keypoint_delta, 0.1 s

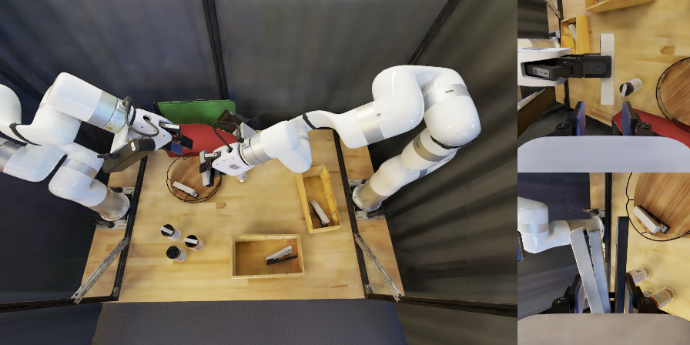R -158 669 324, -79 61 -3, 61 79 1, 40. L -220 592 364, 62 78 2, -78 62 -3, 41. Camera 1002, 0 90 43, 100 0 0

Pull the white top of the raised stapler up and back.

R499499495525532499476468498 L514520501494504500502499500
